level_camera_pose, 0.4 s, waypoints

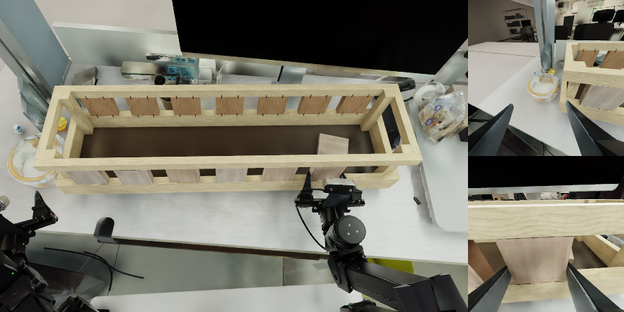R 257 762 344, 0 10 100, 100 1 0, 77. L -460 706 243, -30 25 92, 95 1 31, 86. Camera 892, 3 89 46, 100 -3 0
R564691336500510600600501500077 L385677311470525592595501531086

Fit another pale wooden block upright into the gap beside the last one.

R564691336500511599600501500087 L385677311470525592595501531087
